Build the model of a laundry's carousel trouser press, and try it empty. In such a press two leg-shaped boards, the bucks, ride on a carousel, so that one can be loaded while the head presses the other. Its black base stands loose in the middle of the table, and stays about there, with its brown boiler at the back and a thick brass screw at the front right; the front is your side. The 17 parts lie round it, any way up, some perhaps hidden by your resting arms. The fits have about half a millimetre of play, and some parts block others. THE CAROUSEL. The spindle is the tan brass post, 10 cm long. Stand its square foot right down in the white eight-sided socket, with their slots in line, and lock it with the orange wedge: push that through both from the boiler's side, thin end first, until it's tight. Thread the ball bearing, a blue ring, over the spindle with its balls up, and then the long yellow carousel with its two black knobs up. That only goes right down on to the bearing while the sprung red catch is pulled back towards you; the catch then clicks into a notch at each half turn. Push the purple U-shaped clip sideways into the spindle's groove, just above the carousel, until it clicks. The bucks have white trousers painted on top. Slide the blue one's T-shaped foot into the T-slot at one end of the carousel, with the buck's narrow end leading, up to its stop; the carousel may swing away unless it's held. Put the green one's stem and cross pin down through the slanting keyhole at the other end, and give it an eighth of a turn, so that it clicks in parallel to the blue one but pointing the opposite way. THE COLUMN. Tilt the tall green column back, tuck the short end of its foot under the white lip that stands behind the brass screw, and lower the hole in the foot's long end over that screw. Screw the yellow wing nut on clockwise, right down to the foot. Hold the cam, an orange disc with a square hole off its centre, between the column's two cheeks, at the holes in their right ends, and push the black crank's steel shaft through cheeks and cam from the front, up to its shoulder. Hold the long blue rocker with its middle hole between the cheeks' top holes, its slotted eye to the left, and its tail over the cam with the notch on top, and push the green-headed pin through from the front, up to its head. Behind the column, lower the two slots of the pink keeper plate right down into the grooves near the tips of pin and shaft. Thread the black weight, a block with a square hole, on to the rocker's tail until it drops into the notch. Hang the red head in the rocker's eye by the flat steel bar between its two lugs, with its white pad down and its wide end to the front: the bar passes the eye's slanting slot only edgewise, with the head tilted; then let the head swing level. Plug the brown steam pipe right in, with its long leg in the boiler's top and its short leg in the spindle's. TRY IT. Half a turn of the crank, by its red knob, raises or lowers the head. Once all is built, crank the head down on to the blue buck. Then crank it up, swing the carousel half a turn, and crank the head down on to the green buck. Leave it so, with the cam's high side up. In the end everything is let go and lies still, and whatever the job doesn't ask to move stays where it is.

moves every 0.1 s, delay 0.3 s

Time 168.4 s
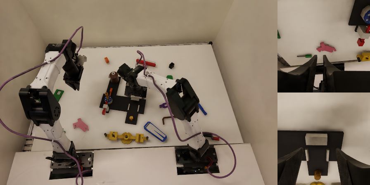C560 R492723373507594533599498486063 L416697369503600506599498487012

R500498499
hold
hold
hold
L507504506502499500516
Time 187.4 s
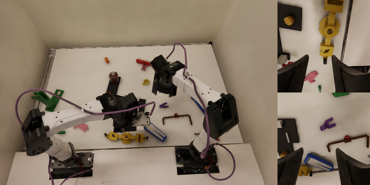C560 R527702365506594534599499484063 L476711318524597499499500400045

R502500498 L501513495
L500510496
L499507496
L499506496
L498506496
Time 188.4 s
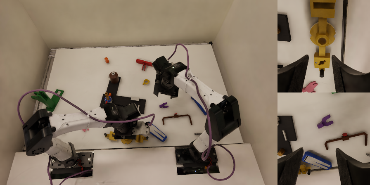C560 R529702363506594533599499484063 L476719315525597497493499400045

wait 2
L505504502501499499500
L511509503502499497500
L514516503501500497500
L513520503
L512519503
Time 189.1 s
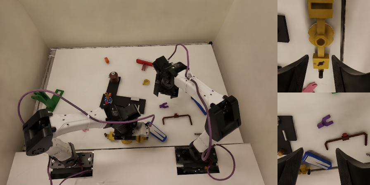C560 R529702363506594533599499484063 L477720315526597497493499400045

L510512503501499497500
L508509502501499498500
L505508501
L503509500
L500510499500498501500
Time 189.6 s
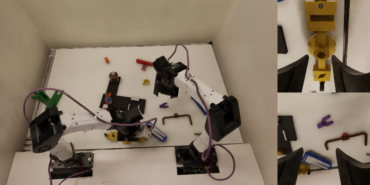C560 R529702363506594533599499484063 L480727315527596497491500400045

L500507499
L500507500499498502500
L499507499
L499506500499498502500
L499504500
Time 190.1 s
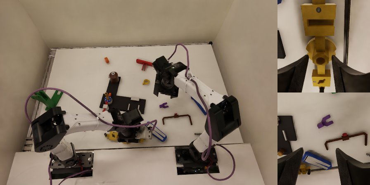C560 R529702363506594533599499484063 L480730314526596497491499400045

hold
hold
hold
L500500500500498500470
L500500500500498500470
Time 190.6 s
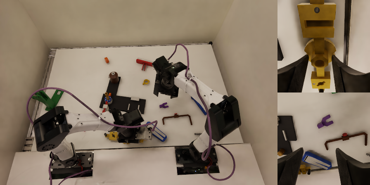C560 R529702363506594533599499484063 L480731314525597496491499400045

L500500500500498500479
L500500501500498500486
L500500501500499501486
L500500500500499500486
hold
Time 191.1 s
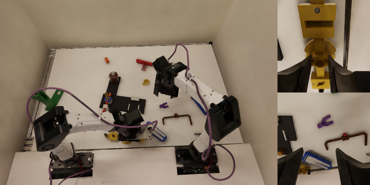C560 R529702363506594533599499484063 L480731314525597496492498400030

hold
hold
hold
L494491498499502503490
L488482496498503505490
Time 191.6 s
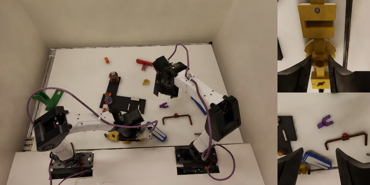C560 R529702363506594533599499484063 L480731314525597497493498400030

L484467500498508506490
L483452506498514504490
L486449520499514499490
L483453532499511497490
L477463538499508498490
L481474526499507500490
L483474525499507499490
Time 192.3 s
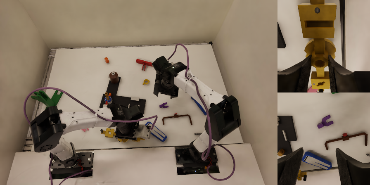C560 R529702363506594533599499484063 L475721318520598492485495401030

L485473526499507498490
L483470535499506497490
L486475529499505497490
L485478526498506498490
L484478525497507499490
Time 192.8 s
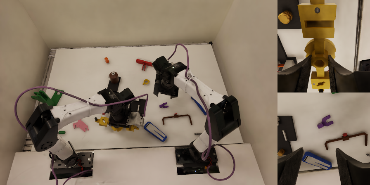C560 R529702363506594533599499484063 L468713330519598491484495401030

L481474531497506499490
L485477525499505499490
L485477525499505498490
L484477524498504498490
L482474533498503498490
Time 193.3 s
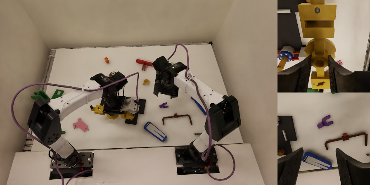C560 R529702363506594533599499484063 L462707344521597491483495402030

L485477527499502498490
L487478527500503497490
L488478525500503497490
L488477530501502497490
L490480526502501497490
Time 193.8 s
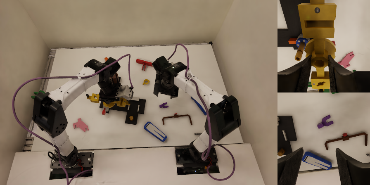C560 R529702363506594533599499484063 L457702355521597492484495401030

L492484520502502497490
L494487516502502497490
L495487517502501497490
L495488517503500496490
L496488514503500496490
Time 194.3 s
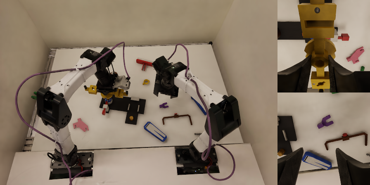C560 R529702363506594533599499484063 L454698365523597494485498401030

L497488510503501497490
L498491506502502497490
L497494502500502498490
L496497498
L495499496498501498490
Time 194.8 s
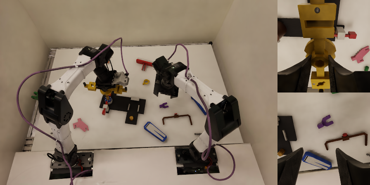C560 R529702363506594533599499484063 L453698370524597496486500401030

L495499496
L495499497
L496497498
L497496498
L497496499
